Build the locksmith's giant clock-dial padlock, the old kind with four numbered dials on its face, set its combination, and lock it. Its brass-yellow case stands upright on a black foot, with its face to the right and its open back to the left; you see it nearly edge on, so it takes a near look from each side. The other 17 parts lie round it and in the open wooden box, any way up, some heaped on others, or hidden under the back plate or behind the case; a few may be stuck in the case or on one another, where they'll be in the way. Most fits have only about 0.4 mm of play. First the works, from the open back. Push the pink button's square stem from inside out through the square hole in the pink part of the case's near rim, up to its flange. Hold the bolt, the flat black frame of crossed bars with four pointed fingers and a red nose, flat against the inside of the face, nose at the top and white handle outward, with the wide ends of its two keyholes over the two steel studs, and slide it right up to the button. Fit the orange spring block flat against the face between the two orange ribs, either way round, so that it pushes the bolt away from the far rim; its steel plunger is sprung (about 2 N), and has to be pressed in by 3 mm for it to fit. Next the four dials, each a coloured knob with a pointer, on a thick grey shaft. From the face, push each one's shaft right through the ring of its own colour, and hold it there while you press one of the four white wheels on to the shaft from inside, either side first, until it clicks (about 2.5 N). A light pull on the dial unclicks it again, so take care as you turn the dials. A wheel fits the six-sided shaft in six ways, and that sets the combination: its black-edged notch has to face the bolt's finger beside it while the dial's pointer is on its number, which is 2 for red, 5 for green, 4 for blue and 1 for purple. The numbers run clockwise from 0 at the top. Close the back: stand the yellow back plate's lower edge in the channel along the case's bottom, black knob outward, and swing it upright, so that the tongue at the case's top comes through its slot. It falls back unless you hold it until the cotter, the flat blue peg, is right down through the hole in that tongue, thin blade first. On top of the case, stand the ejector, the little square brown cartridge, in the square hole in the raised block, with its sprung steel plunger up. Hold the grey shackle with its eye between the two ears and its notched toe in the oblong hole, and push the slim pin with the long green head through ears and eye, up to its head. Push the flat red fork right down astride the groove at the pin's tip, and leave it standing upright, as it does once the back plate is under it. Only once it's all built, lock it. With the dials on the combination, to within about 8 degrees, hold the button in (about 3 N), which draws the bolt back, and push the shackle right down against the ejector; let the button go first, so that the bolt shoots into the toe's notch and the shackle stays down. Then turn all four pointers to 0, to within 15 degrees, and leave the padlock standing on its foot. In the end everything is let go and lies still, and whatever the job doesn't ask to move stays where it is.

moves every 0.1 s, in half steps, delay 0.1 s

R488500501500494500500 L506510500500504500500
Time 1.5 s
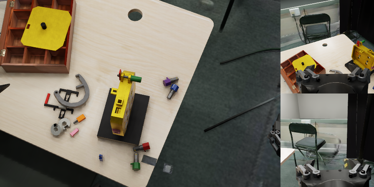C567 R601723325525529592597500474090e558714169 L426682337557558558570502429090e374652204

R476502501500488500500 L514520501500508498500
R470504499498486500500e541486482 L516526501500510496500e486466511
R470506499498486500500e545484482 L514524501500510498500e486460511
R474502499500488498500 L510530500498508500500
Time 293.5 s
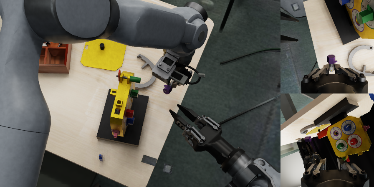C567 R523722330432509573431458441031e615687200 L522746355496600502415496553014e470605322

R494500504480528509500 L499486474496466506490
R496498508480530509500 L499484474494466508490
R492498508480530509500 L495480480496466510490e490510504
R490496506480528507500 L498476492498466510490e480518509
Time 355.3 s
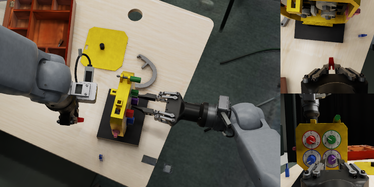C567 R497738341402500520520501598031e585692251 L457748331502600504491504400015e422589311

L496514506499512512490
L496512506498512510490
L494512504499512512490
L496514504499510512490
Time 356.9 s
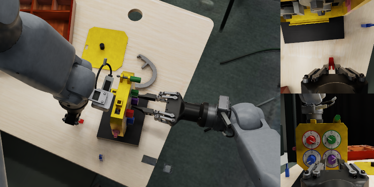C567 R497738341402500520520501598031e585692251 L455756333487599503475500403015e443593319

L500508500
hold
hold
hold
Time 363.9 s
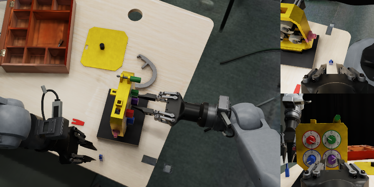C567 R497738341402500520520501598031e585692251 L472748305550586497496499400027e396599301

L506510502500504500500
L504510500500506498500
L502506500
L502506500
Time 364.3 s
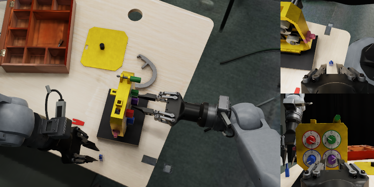C567 R497738341402500520520501598031e585692251 L473750305551586496493499400027e396602303

L506506498
L506508498
L504510500
L504510500
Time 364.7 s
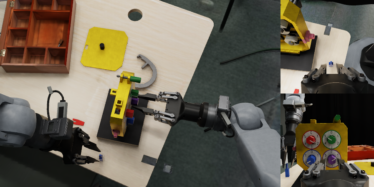C567 R497738341402500520520501598031e585692251 L474751305551586495492499400027e396604303

L504508500
L506508500
L506508500
L504508500
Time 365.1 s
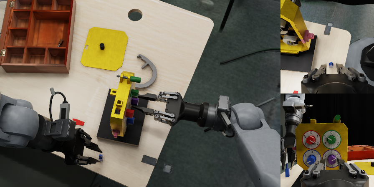C567 R497738341402500520520501598031e585692251 L475753305551586495492499400027e397605304

L502504500
hold
L500500502500500500473
L500500500500500500473
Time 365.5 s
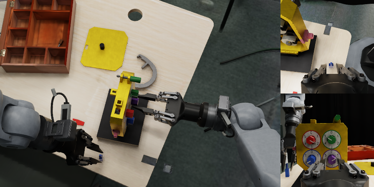C567 R497738341402500520520501598031e585692251 L476753305551586495492499400022e397606305

L500500500500500500483
L500500498500500500489
L500500498500500500489
L500500498500500500489
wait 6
R510500496 L500488500
R520500493 L500476500
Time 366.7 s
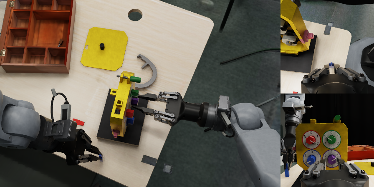C567 R498738341402500520520501598031e586692250 L475753305551586495492499400012e397605304

R526498493 L502468500
R518496495 L502476500
R513492487496500504500 L504476500494500498490
R513488481492502506500 L506472498490500498490
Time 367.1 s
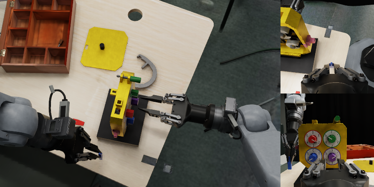C567 R502738339402500520520502598031e588692249 L476748305551586494492498400012e396602303

R515490477490502506500 L506470506490500496490
R515486477492502508500 L506470504490500496490e493486486
R511486479494502508500 L504474506492500496490
R509488478492502506500 L508476506492500496490
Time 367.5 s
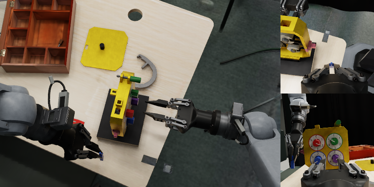C567 R505736335403496522522508597031e593693244 L477742304553584487492490401012e396598301

R509486476490502506500 L506480504492500496490
R509484476490502508500 L508478506492500496490
R509486476492502508500 L508478506492500496490
R507486474492502508500 L508478506492500496490
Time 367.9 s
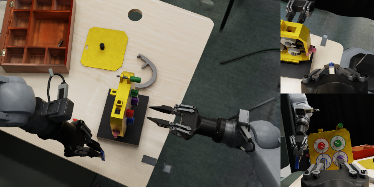C567 R508733330403493524523516596031e598693238 L479738303555581481492482402012e396596299

R509484476490502508500e523492477 L508478506492500496490
R507486478492502508500e521492483 L508480506492500496490
R505488476492500506494 L508478506492500496490
R505486474492500506494 L508478504492500496490
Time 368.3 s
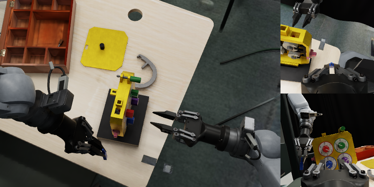C567 R509731326404489526523522595030e601692233 L480734303557579476492476403012e396596299

R505488472490502506495 L508478506492500496490
R505486472490502508500 L508478506492500496490
R505484472490502508500 L508478506492500496490
R505484474492502508500 L508478504492500496490
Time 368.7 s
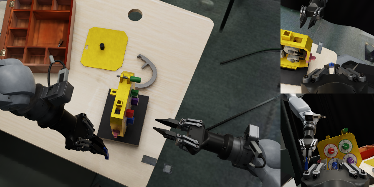C567 R511728321405486529523531592025e605692227 L482729302559575470491469405012e396595299

R505486478492502508500 L508480506494500496490
R501486476492502508500 L508480506492500496490
R501484474492502506500 L508478504492500496490
R499482472490502506500 L508480504492500498490e494506496
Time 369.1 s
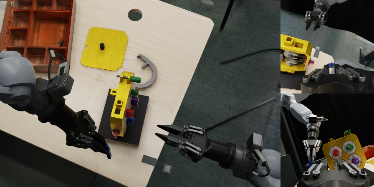C567 R512726316406483531523536590025e607691222 L483726302561572466490464407012e396595299

R499482474490502508500 L510478502492500498490e494506498
R497482472492500508500 L512476503492498494490
R499484474492502508500 L510478504490500494490
R499484478492502508500 L508482504492500496490
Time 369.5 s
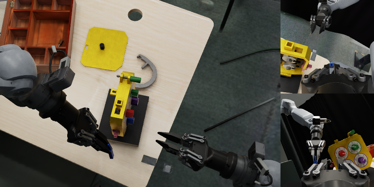C567 R512723311408480533522543588025e610690216 L485722301562568461490458410012e396596298

R490472452483504515500 L522466501484500495490
R481454431473506521500 L534444494472500491490
R468452417473504523500 L542446500471500489490
R461450426475504523500 L542456498474500491490
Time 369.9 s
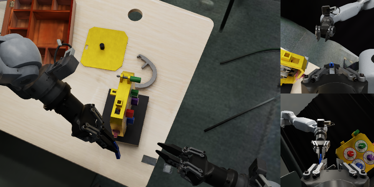C567 R511717302412476540521557579025e614688206 L490713300566558452488445418012e397597301

R468466455485502515500 L530472497482500493490
R479482479494498506500 L518484501490500496490e502514508
R490490498 L510490502494500498490
R490492498498500502500 L512490501496500496490
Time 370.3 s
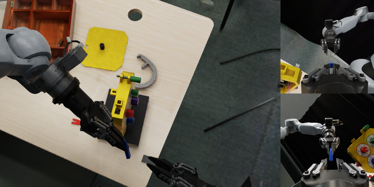C567 R506712294414473544517566574025e615687199 L495708299568549445486436425012e400599304

R490492498 L510490500494500498490
R490492496 L508492500
R492496498 L506494502498500498490
R492498498 L504496502
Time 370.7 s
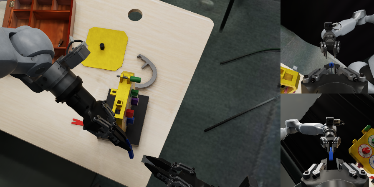C567 R505710294415472544516566573025e615687199 L497706298568546444485433427012e400600305

R490498500
R488496503 L502498504
R486496503
R488496503
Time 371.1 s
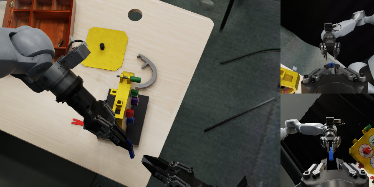C567 R503710295415472545517566573025e615688199 L497706299569546444485433427012e400600305

R488496503
R488496503
R488494503
R488494503
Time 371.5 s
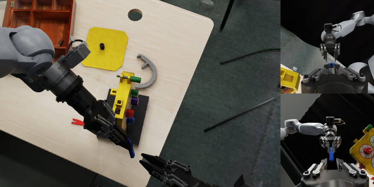C567 R502709296415472545517566573025e614688200 L497706299569546444485433427012e400600305

R492496500
R494498500
hold
hold
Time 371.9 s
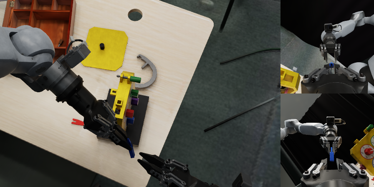C567 R501709296415472544516566573025e614689200 L497706299569546444485433427012e400600305

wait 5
R496502500498500502500
R492502502
R488500505
R486498507
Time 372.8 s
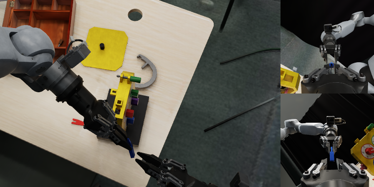C567 R499709297415472544516567573025e613689201 L497706299569546444485433427012e400600305

R490498504
R490496504
R488496505
R488494505
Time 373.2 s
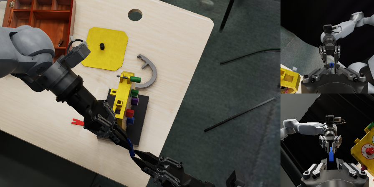C567 R497709298415472545516567572025e612690202 L497706299569546444485433427012e400600305

R494496500500500500475
R498498500500500500475
R500498500500500500484
R500498500500500500490
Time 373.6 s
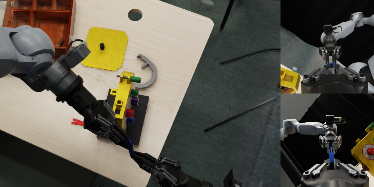C567 R496708298415472545516567572011e612691203 L497706299569546444485433427012e400600305

R500498500500500500490
R500498498500500500490
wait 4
L500500500500500500514
L500500500500500500512
L500500500500500500510
hold
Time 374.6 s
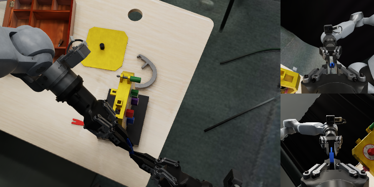C567 R496708298415472544516567572011e612691203 L497706299569546444485433427022e400600305

hold
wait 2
L490494506
L483490513
L479488519
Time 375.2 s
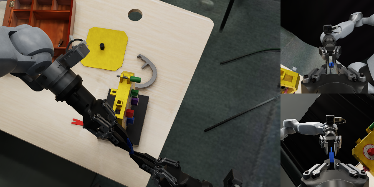C567 R496708298415472544516567572011e612691203 L496705299569545443484433427022e400600305

L479486519
L477486521
L477488521
L477488521
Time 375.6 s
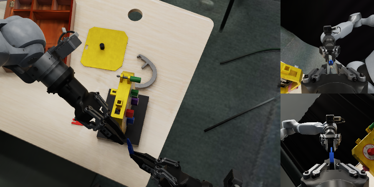C567 R496708298415472545516567572011e612691203 L492702303569545443484433427022e398599303

R502500504506502496490 L481496521502500502506
R502500506512502489490 L481506525506500504506
R502498510513502487490 L481510525506500504500e492506496
R502492510515500487490 L483510525506500502500e492508498
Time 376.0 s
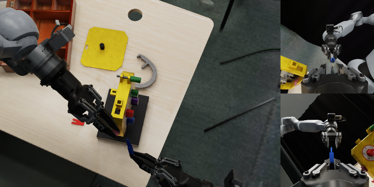C567 R496709298414474544520562576011e613690203 L488702307567549444485435425028e397599302

R502492506510500492490 L491506518
R504494508508502494490 L489506519504502502500
R502496506508502494490 L485510521506502504500
R502494506508500494490 L483510525506502504500
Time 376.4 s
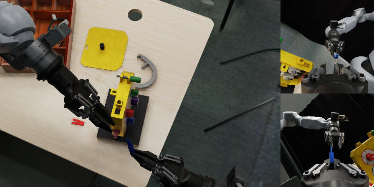C567 R496708299412477542523556579011e613689204 L486704311567551445485437424028e397600302

R502494506508500494490 L483510525506500502500
R502494508510502494490 L483510527506500502500
R500494508510502494490 L483512525506500504500
R500494506508500494490 L481512525506502504500
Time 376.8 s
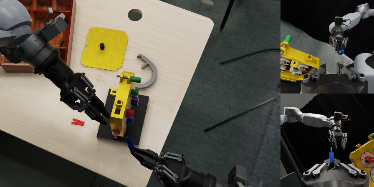C567 R497708300412479541526551582011e614688205 L483706315566554447486440421028e398600303

R502492506506500494490 L485508521506502502500
R502494506508502494490 L485508521506500502500
R502494506508502494490 L485510523506500504500
R502494506508500494490 L483512525506500504500
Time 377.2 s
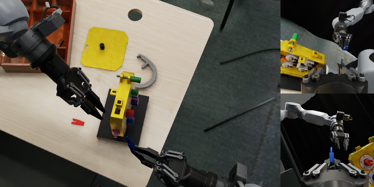C567 R497708300411481541529545584011e615687205 L480708320564557449486443419028e398600303

R502494506510500494490 L481512527506502504500
R502494508510500494490 L481510525506502504500
R502494508508502494490 L483510527506502504500e496508500
R502494508508502494490 L483510525506500502500e494510500
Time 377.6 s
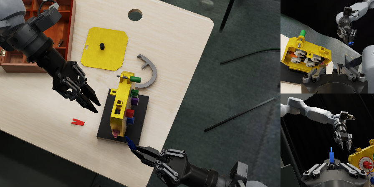C567 R497708301410483540531539587011e615686206 L477710324562561451486447416028e399600304

R500494504508500496490 L485510525506500502500
R500494506508500496490 L483510523506500504500
R502494508510500494490 L483512525506500504500
R502494508510502494490 L483512527506502504500
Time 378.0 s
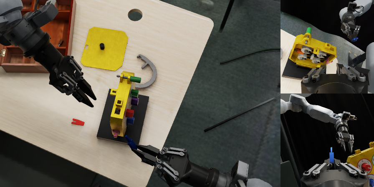C567 R497708301409485539532534589011e616685207 L474712329561564453487450414028e399601304

R502494508508502494490 L483512527506502504500
R500494506508500494490 L485510527506502502500
R502492506510500494490 L483512525506500502500
R502494506510500494490 L483512525506500504500
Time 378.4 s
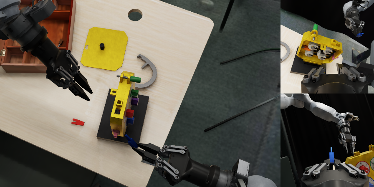C567 R497707302409487538534527590011e617684207 L471714334559567455486454412028e400601306

R502494506508500494490 L483510525506500504500
R502494508508502494490 L485510527508502504500
R500492508508502494490 L487512527508502504500
R500492506510500496490 L489512527506500504500
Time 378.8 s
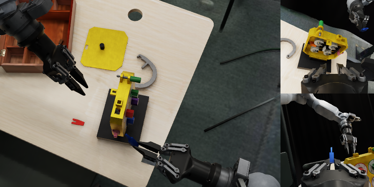C567 R498707303408489538535520591011e617684208 L468716339557571458487457410028e401602307

R502492506510500496490 L487512529506500504500
R502496506508500494490 L485512529506502502500
R500494508508500494490 L487512529506502502500
R500492508510500494490 L485514527506500504500
